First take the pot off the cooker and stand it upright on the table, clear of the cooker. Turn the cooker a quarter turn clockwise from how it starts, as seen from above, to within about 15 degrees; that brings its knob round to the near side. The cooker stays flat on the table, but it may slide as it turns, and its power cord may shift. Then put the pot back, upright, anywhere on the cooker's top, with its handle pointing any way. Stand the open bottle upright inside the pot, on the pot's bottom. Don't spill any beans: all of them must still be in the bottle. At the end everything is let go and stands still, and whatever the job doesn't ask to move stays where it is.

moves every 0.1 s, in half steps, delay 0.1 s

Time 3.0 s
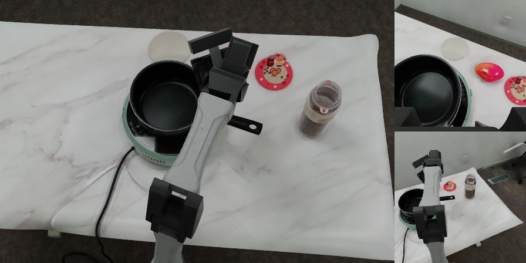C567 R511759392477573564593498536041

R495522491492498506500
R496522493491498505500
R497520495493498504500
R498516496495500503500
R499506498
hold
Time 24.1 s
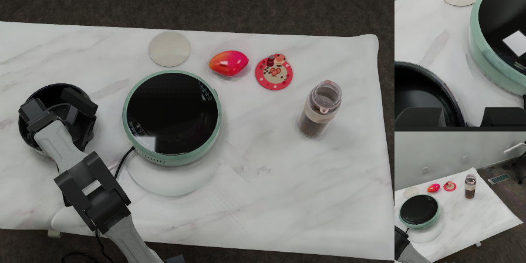C567 R430806380540573556582499443023

R499502489495500503506
R499500489493498504500
R499500489493498504500
R496500488495498503500
R496500488495498503500
R493464486
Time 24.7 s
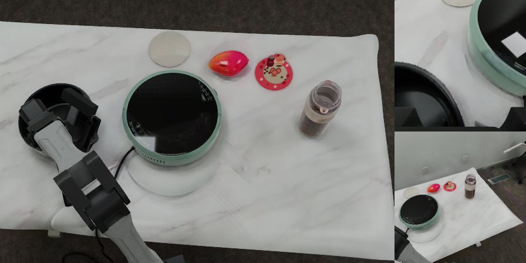C567 R430807380541573555582498442040

R491428482
R492392484501500506500
R493368486503500510500
R524386490504502521500
R554420495500504527500
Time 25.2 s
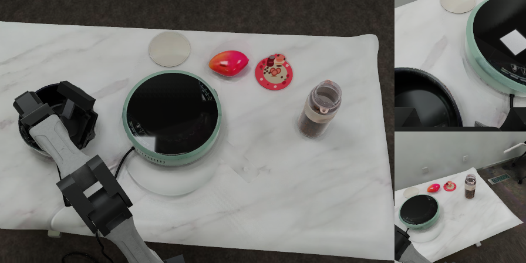C567 R430795379539575554582499442040

R568458496496504527500
R583484509494504528500
R574494516497500533500
R557494515500496534500
R556484521503494537500
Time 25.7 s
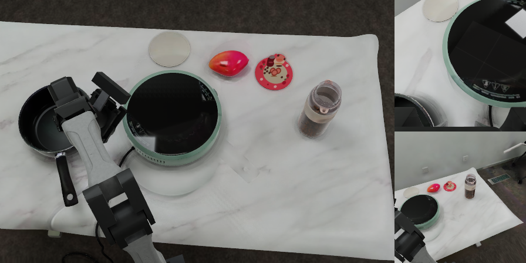C567 R446788378530583547576510436040

R554478526507494539500
R551480525507494535500
R557482523507494535500
R557482523505494536500
R552484518506492533500
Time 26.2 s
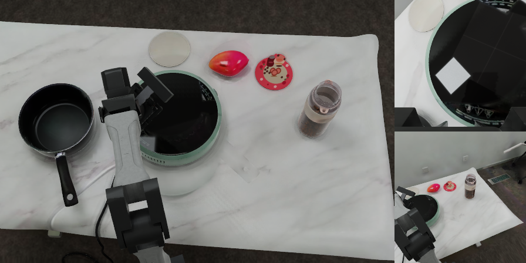C567 R461787382513588545569525432040

R559482519507494535504
R559482519507492535505
R554484517506492533500
R559484519506494533500
R556488525504494534500
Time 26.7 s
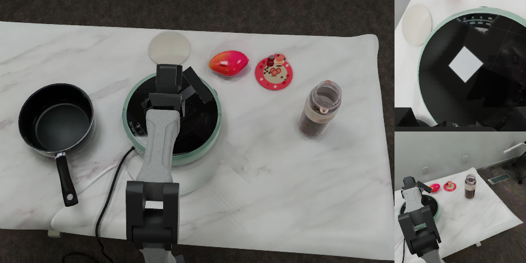C567 R477786384495589546559539429044

R552492523503492532500
R533496512500492522500
R522496504501492520500
R518494504500492518500
R520494508499492516500
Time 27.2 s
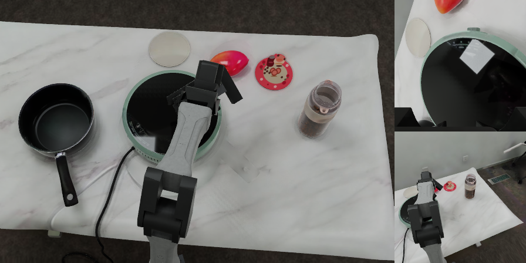C567 R487785388481586547550549429044

R527498509500496513500
R525500505499496512500
R517500502500496509500
R513500504500496509500
R515500503501496506500
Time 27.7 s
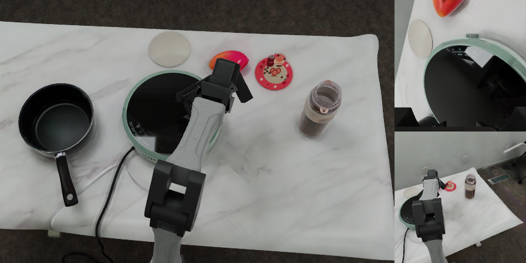C567 R492784389474585546546553429044

R518500504499496507500
R516502505501498506500
R511502503
R505504502
R501504502
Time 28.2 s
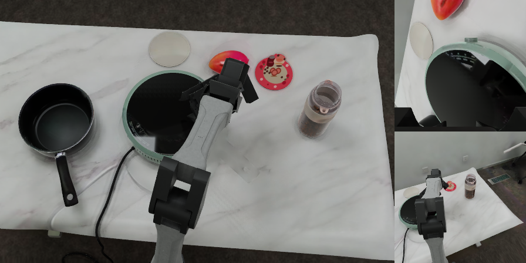C567 R494783390470584546543555429044

R503504501
R503506501
R503506501
R504506503
R504504503
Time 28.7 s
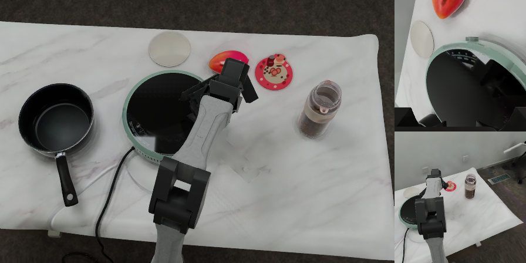C567 R494783390470583546544555429044

R504502503
R504498503
R501496502
R501496502
hold
R527498518
R552500532
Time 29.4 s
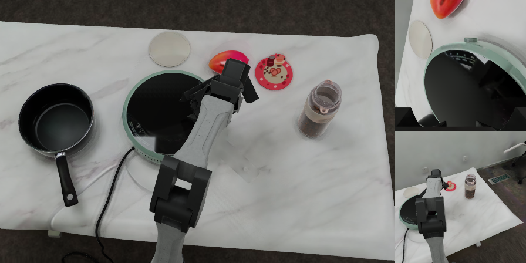C567 R494784390469583546544555429044

R565504539
R568512532
R563516526494496501500
R552514523492496502500
R555516523493496504500
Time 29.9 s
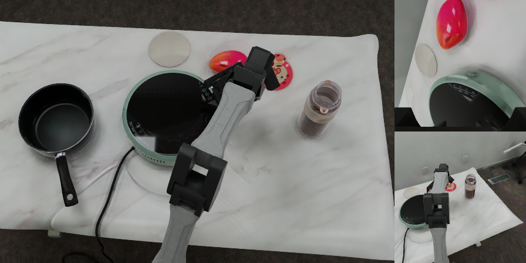C567 R509784400472582549544557430044

R556516521491496505500
R550518519491496505500
R528542515491496505500
R501566511488496506500
R474580507486496507500
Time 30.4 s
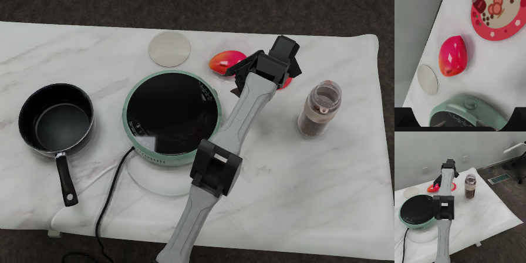C567 R523787409473582551545557432044

R466580513489498505500
R462564513493498504500
R462538522
R471512531509500495500
R477504530511502495500
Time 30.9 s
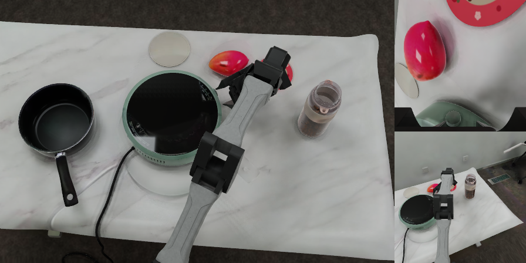C567 R518803408467584542543553427044

R482492523508502494500
R482494518505502493500
R480494515504502494500
R481498512504504494500
R483494511504504494500
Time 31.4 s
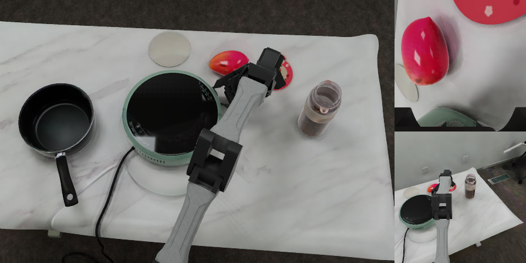C567 R515807411466583544544555429044

R484488513504504494500
R483488511504502494500
R485484510502502495500
R488482506502502495500
R489480505
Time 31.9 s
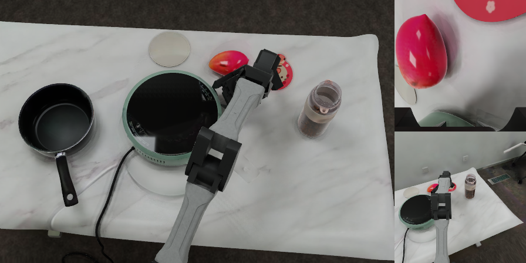C567 R514809412467583545543556429045

R489480505
R489480505
R488480504
R490482503
R491486500
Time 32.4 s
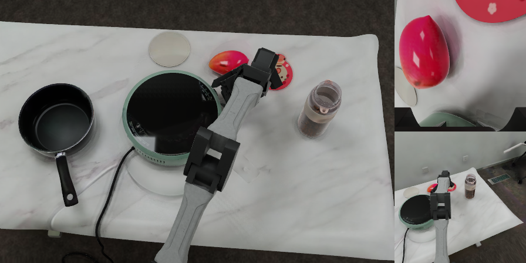C567 R514808412470584546544555429045

R491492500
R496500497
R497504495
R499504494
R499504494
R499504494
R498504496
R498504496
R498504496
R498504496
R498504496
R498504496499498503460
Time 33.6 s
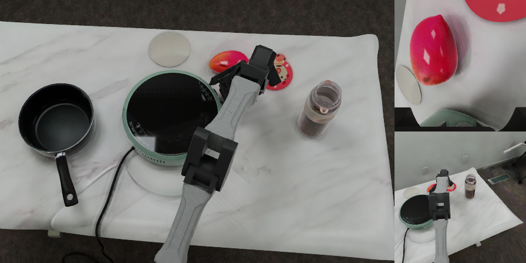C567 R513806413471583547545555430045

R500504496498500501460
R497506495496500502468
R496504497498498501475
R496504497498498501475
R496504497498498501475
R494474505505496502490
R492442515513496504490
R491440514513496503490
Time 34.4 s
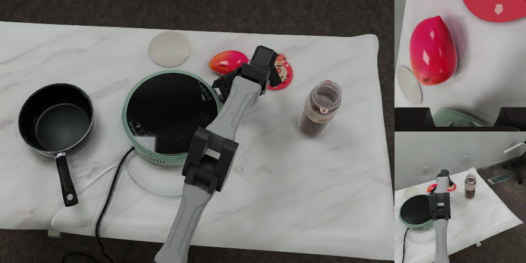C567 R513806413470583547544556429025

R491440514513496503490
R493454513510498502490
R494464510508498503490
R494474510507498501490
R494474510507496501490
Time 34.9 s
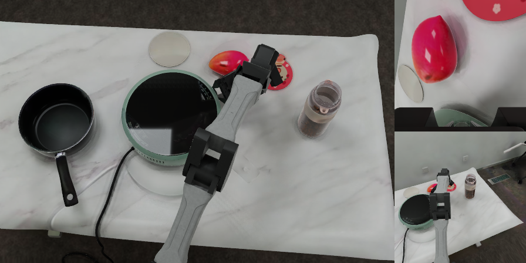C567 R514804412470584546543555428022

R494480510506496499490
R495486507504496500490
R496490505504498498490
R496492505
R496490505
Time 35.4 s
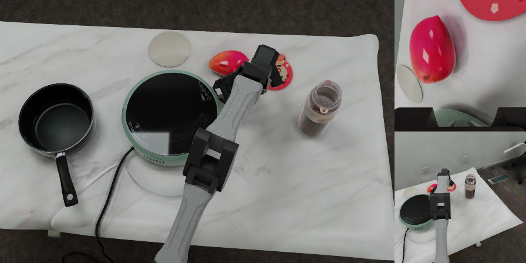C567 R514805412470584545543554428022

R494490505
R493488508
R491486509505496497490
R491486509505496497490
R493486508505496497490
R493486508505496497490
R493486508505496497490
R493486508504496498490
R493486508504496498490
R493486508
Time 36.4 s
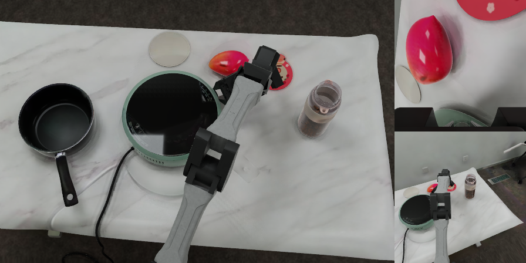C567 R514805412470584545543554428022

R497492504
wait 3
R499500498
R494502496497504504490
R494502488498506505490
R494504480496508506490
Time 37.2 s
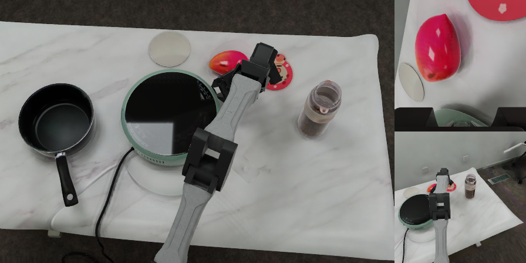C567 R513804412470584546545555429022

R502500474497514504490
R508490471501514502490
R514484466502518499490
R522484459502522499490
R525484453502526499490
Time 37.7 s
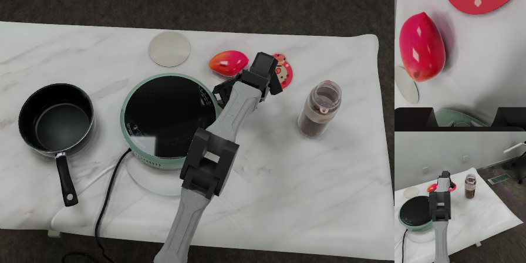C567 R514806408472584547538555426022

R530486449502530499490
R532486445502532499490
R536486443502534499490
R539486440502538499490
R540486439501540497490
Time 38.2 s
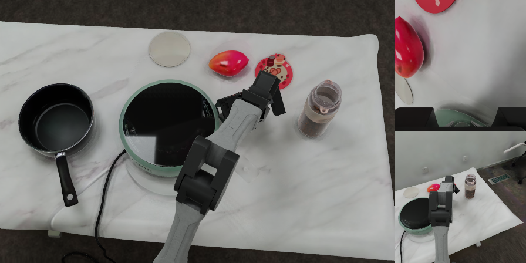C567 R516806398479584550528555421022

R539486435501542497490
R537486436503542496490
R537486436504544495490
R538486438504544495490
R536486439504544494490
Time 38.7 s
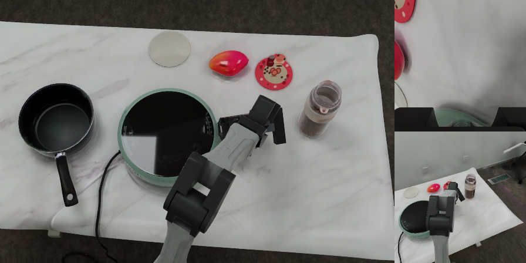C567 R517806384488585552512553416022

R535486441505544493490
R532486441505544493490
R531488441508544494490
R527490443508544494490
R525492444507544492490
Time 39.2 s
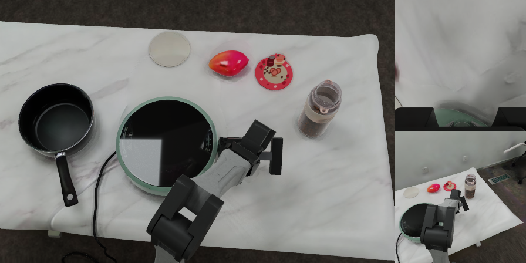C567 R517805370499586551495551414021

R520490447507544492490
R518492448507544492490
R515492447507546492490
R515494447507546492490
R514496448507546492490
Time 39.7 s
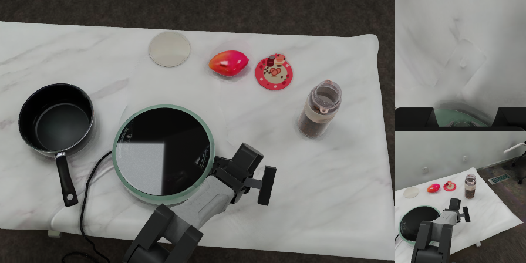C567 R514805356511586549478551417022

R514496448507546492490
R514496448506548490490
R511496447506548490490
R508496451505548488490
R510496459505546488490
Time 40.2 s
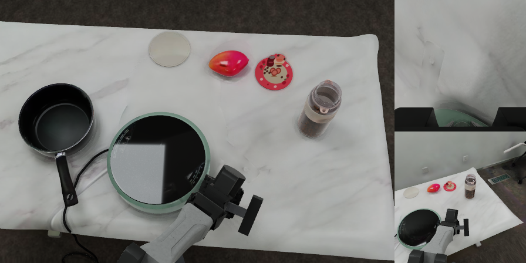C567 R508805344521586546462550423022

R518496473505540488490
R518496482508534489490
R518494486508532489490
R519494488510530488490
R520492494510526488490
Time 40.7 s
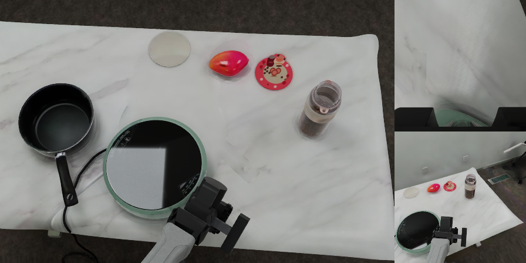C567 R504804337528586542453551428022

R521492501511522487490
R522490507511520487490
R523494506511518490490
R523500506508518494490
R525502505508516494490
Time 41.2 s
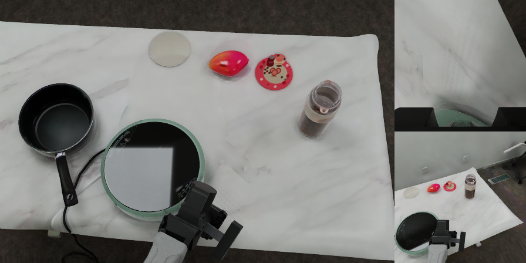C567 R502804334531586540449551431022

R527500509510514493490
R528498510509514491490
R529498512509512491490
R529498512509512491490
R529498512509512491490
R529498512509512491490
R529496512509512491490
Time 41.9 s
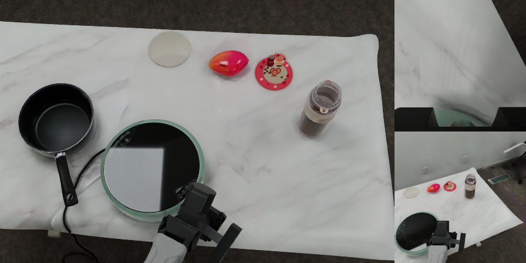C567 R501805333531586540447551432022

R527492513509510491490
R525490514507508492490
R522488516507506492490
R521486514507506492490
R517486511508506494490
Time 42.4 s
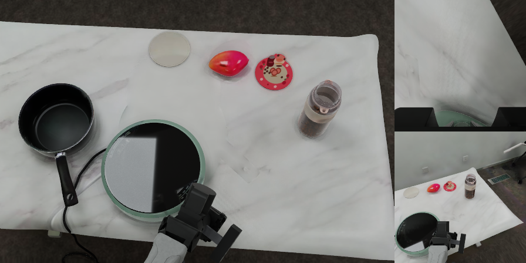C567 R502806334532586540446551433022

R517486511508504494490
R517486511508504494490
R516486510506504495490
R514486511506504495490
R514486511506504495490
R514486511506504495490
R514486511506504495490
R514488509506504495490
R511490508504504495490
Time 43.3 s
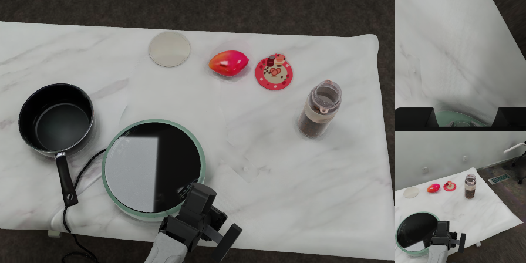C567 R503805334533585541447552433021

R510490506503504496490
R509492504504504498490
R507492505504504498490
R507492505
R505494504
R504494503
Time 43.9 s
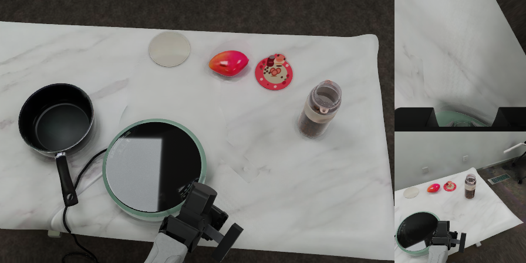C567 R503805335534584541447554434021

R504494503
R504494503
R504494503
R501496502
R501496502
R501496502
R499496503
R499496503
R499496503
R498496501
R498496501
R499496503
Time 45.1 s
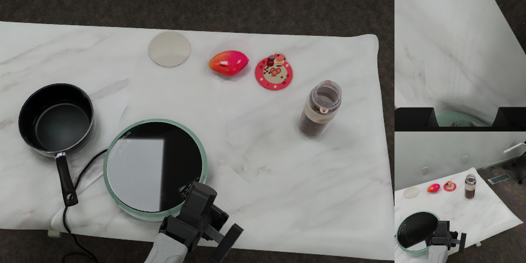C567 R504805335535584541447554435021

hold
hold
hold
hold
R496502500
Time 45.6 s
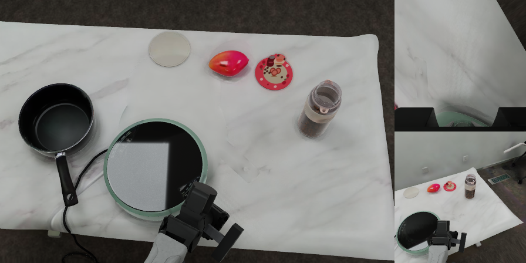C567 R504804335536584542447555436021

R495504498
R496512497
R496520497
R497526499
R496532497
R495532496
R492534493
R491532491496498502523
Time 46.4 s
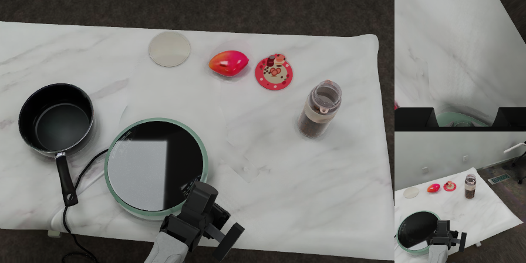C567 R505804336536583542446556436021

R491530491496498502523
R491530491496496502522
R477542481488490506500
R468548474483486506500
R467550472481486507500
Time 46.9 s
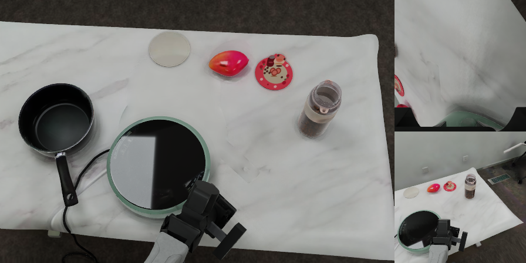C567 R509802339541579545445561444044

R467548472481486507500
R468546469480488510500
R486522455478484509500
R505500439475482508500
R509488439468464503500
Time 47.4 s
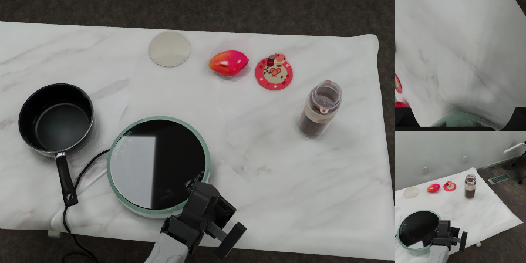C567 R509804337541579546448561441044

R499480455463442499500
R479488468457416495500
R469500466450406494500
R466506459444398493500
R467502458442394492500
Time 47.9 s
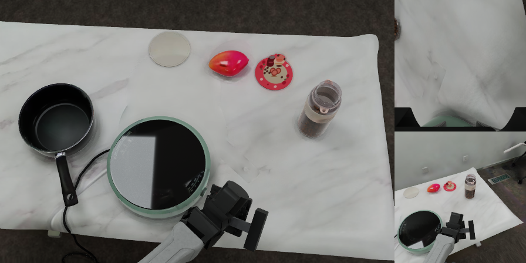C567 R515798334533584543477551417044

R471498457441392490500
R472498454441390490500
R469498453445388490500
R471500448449386488500
R474500446459386485500
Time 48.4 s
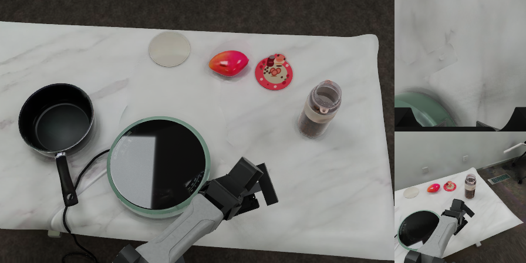C567 R516796333520591535539525412044

R480498447466384486500
R482498451476382488500
R483496459485378492500
R482496464494378496500
R481494467500376500500
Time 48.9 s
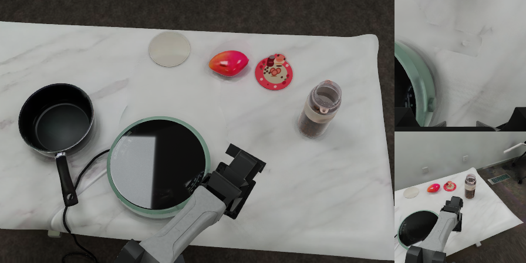C567 R516796329510593535590507456044

R482494469505378502500
R479494473509378504500
R477496473513376507500
R474496475516376510500
R472494476519376511500
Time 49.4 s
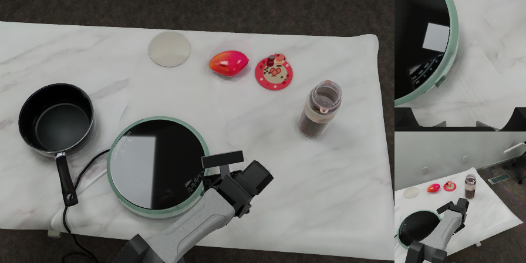C567 R518796326488591540597502526044

R468492476520376512500
R466490482514408513500
R462488483507442514500
R463488485503470514500
R468488485500484513500
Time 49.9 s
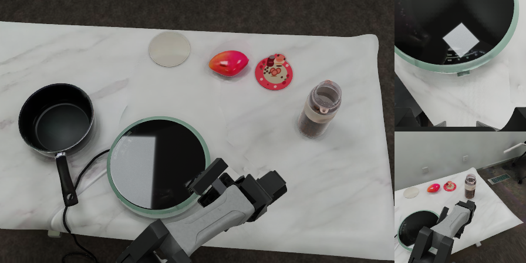C567 R518797325466587535568497573044

R472488485497492513500
R474488484496496513500
R477490485496500513500
R480494488495500512500
R484498490496502509500
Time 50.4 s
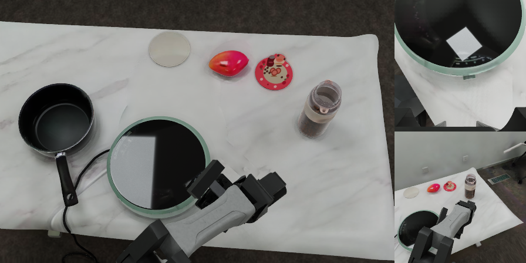C567 R516795324462586534564497577044

R489500492496502505500
R495500496
hold
hold
hold
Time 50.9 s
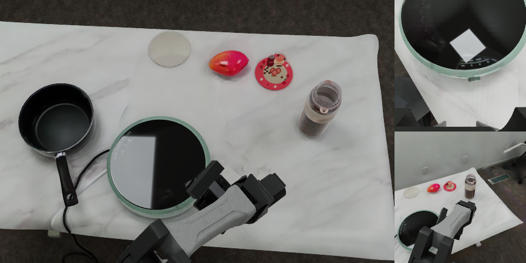C567 R515795323459585533564501577044

R490516525505494511500
R480530549513486520500
R480530549515486520500
R480528557520482517507
R485520557523482513507
R483522558522482516500
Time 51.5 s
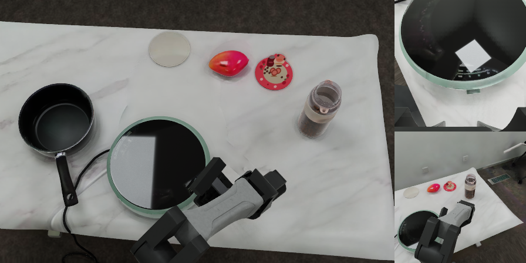C567 R511800329448578534560506580050

R488518551520484512500
R489514544519488506500
R487510536516490501500
R486510530512492501500
R485514523507494501500
